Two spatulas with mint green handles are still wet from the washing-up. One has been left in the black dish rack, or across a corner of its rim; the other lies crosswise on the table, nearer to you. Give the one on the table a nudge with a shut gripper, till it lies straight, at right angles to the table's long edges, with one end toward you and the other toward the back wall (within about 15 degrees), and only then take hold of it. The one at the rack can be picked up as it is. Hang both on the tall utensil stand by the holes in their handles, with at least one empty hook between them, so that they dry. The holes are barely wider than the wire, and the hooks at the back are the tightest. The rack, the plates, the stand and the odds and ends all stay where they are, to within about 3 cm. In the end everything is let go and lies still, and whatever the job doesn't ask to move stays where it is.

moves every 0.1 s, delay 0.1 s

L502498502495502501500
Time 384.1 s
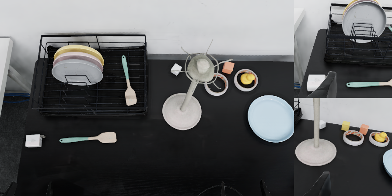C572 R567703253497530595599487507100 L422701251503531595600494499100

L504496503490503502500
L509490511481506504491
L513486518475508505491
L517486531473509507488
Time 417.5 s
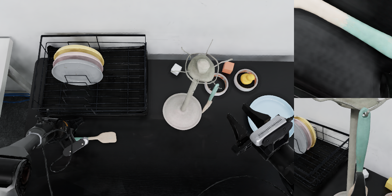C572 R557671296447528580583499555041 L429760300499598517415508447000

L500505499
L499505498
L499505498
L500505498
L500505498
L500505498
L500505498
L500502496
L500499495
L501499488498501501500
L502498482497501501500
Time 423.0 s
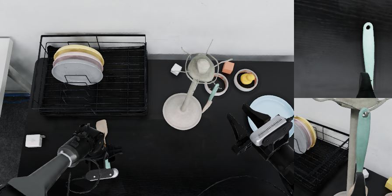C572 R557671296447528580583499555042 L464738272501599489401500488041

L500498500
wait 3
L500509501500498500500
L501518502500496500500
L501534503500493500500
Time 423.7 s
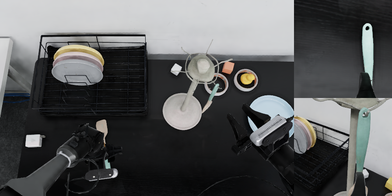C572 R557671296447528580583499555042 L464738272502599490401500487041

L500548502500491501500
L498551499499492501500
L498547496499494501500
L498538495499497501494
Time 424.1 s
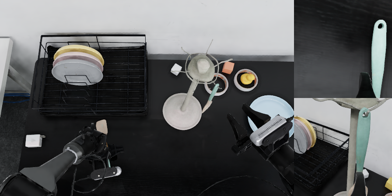C572 R557671296447528580583499555042 L465752273502599490402500480041

L498531494499498501494
L498524494
L498519494
L497514494
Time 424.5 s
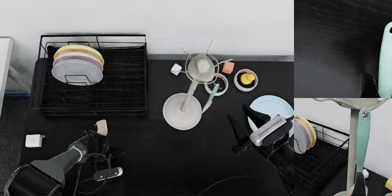C572 R557671296447528580583499555042 L465758273503599490403500478036

L497510495
L497508495
L497508494
L497508494
L497508494
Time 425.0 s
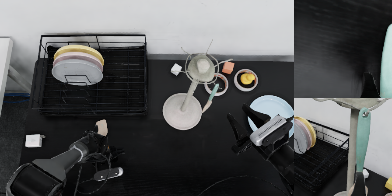C572 R557671296447528580583499555042 L465760273503599490403500477036

L498506495
L499504497
hold
hold
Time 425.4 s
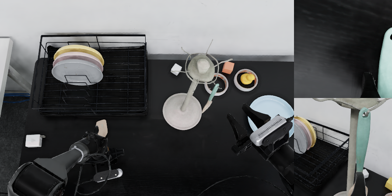C572 R557671296447528580583499555042 L464761272502599489403499477036

hold
L500500500500500500464
L500500500500500500464
L500500500500500500479
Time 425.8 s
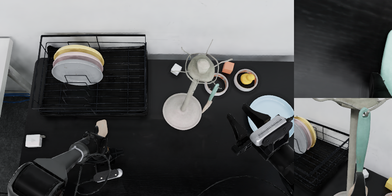C572 R557671296447528580583499555042 L464761272502599489403499477017

L500500500500500500483
L500500500500500500483
L500500500500500500483
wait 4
L500490499503500498490
L501479497506500495490
L500459492511501493490
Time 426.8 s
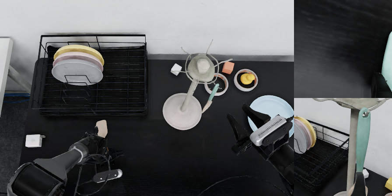C572 R557671296447528580583499555042 L463760270503599490403501477017

L500444490515501491490
L497437482516500497490
L494438476514498503490
L497439485513488505490
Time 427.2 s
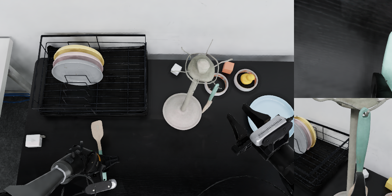C572 R557671296447528580583499555042 L463741265508600506403509478017

L499441495513479504490
L509442510512468497490
L519441521512462490490
L528442529509459483490
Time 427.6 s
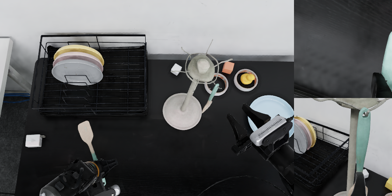C572 R557671296447528580583499555042 L465725265503598519413512452017

L533443532507459479490
L535444533503460477490
L537444533501460474490
L537445534498461471490
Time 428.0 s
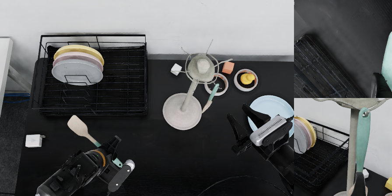C572 R557671296447528580583499555042 L476708275515595528447532421017

L537447535496462470490
L536447537494464469490
L536445538492466468490
L534442540491468466490
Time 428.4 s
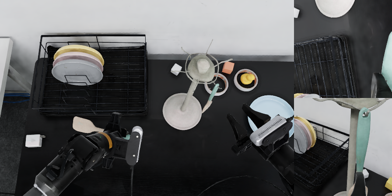C572 R557671296447528580583499555042 L488693287533588533494537407017

L533440542490469464490
L531437543489471463490
L529434544489473462490
L523436542490476464490
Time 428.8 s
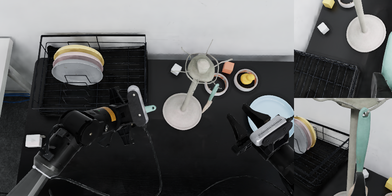C572 R557671296447528580583499555042 L498676302553575539537520409017

L519438539490479465490
L515458529493486475490
L514476521497492484490
L509487512500496492490
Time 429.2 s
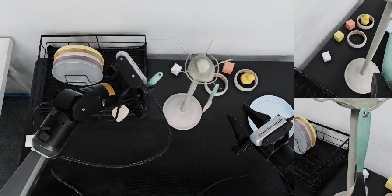C572 R557671296447528580583499555042 L503665312565563543556498417017

L505489507502498495490
L502486503502499496490
L501484502503499497490
L500484502503499497490
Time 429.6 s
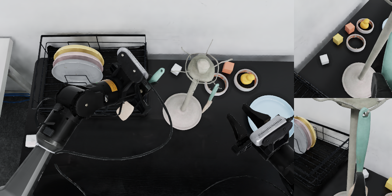C572 R557671296447528580583499555042 L504666314566562543557496418017

L500485502503499497490
L500487502503499498490
L500490501
L499492501
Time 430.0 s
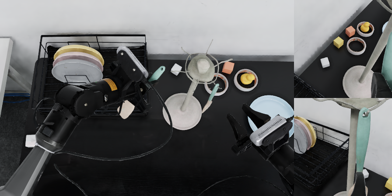C572 R557671296447528580583499555042 L505663314566560544557497418017

L499495500
L499496499
L499497499
hold
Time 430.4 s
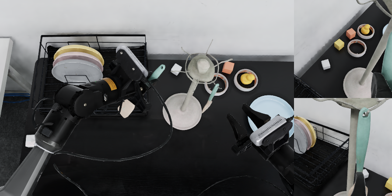C572 R557671296447528580583499555042 L505662314567559545558497418017

hold
hold
hold
L502503494500500502490
L504505488501500504490
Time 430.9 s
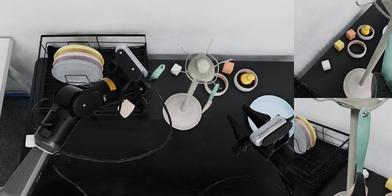C572 R557671296447528580583499555042 L504662314566559545558498419017

L507508490501500503490
L508510494
L507510499
L505510500
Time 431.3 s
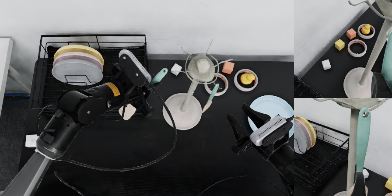C572 R557671296447528580583499555042 L506662312565559547558500419017

L504510500
L504511500
L504512500
L503512500
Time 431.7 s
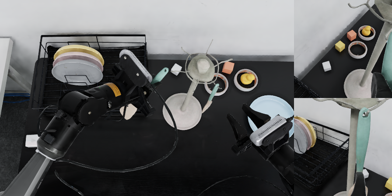C572 R557671296447528580583499555042 L507662312566559548558501419017

L503512500
L503512500498500502490
L503512500498500502490
L502511500
L501508500
L501503500
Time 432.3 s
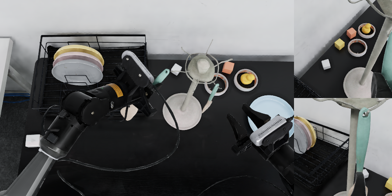C572 R557671296447528580583499555042 L507665312565561546558500419017

hold
hold
hold
hold
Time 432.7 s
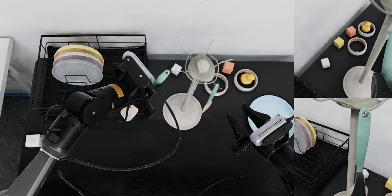C572 R557671296447528580583499555042 L507665312564561546558500419017

L501499500
L503500500
L504501501
L504501502
L503501503
L503500503
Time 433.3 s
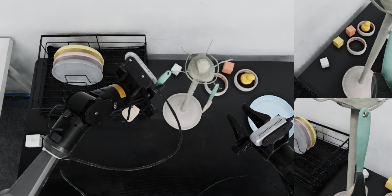C572 R557671296447528580583499555042 L508666312564561546558500419017

L502499502
L502498502
L502498501
L501497501
